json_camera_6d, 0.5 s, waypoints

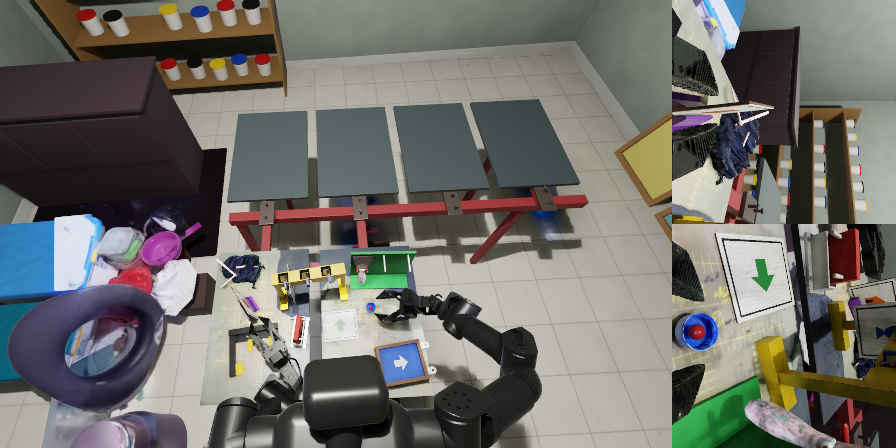R 159 327 1305, -79 15 59, 18 -87 46, 60. L -303 368 1246, -62 -67 41, 79 -54 29, 27. Camera 1351, -2 -48 -88
{"right": {"position": [0.159, 0.327, 1.305], "rotation": [-0.580, -0.475, -0.662, 0.180, -0.867, 0.465], "gripper": 0.060}, "left": {"position": [-0.303, 0.368, 1.246], "rotation": [-0.029, -0.503, -0.864, 0.787, -0.544, 0.290], "gripper": 0.027}}

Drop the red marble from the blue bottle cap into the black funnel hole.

{"right": {"position": [0.143, 0.342, 1.336], "rotation": [-0.580, -0.474, -0.662, 0.177, -0.867, 0.465], "gripper": 0.060}, "left": {"position": [-0.302, 0.364, 1.243], "rotation": [-0.029, -0.493, -0.870, 0.789, -0.546, 0.283], "gripper": 0.028}}
